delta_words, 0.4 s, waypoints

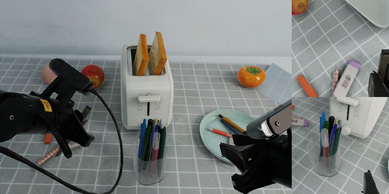R 156 330 246, -45 55 71, 84 -2 55, 26. L -129 376 340, 22 75 62, 80 22 -56, 12. Camera 525, 2 67 74, 100 -3 0

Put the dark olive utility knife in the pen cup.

R right 0 open 1 L right 56 up 46 near 10 tipaway 12 cw 3 tipright 14 close 4
